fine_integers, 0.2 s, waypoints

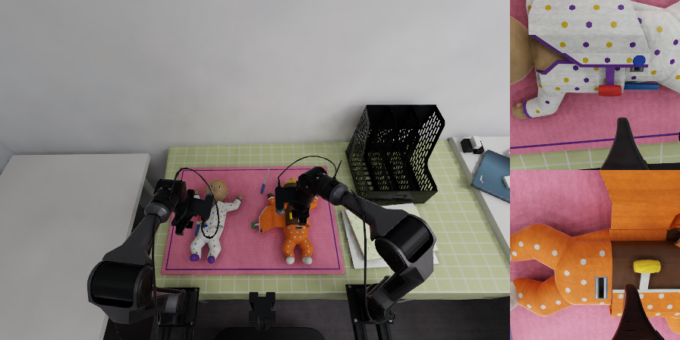R 268 -86 110, 2 11 -99, 100 -2 2, 38. L 242 262 120, 2 1 -100, -99 15 -2, 40. Camera -85 37 934, 53 1 -85, -2 -100 -2
26796,-8645,11020,-21980,-21544,-1408,3791,24211,26208,11977,-20361,23655,-170,3985

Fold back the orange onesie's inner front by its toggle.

26733,-8275,9891,-22015,-21580,-1367,3762,24211,26215,11978,-20343,23654,-150,4046
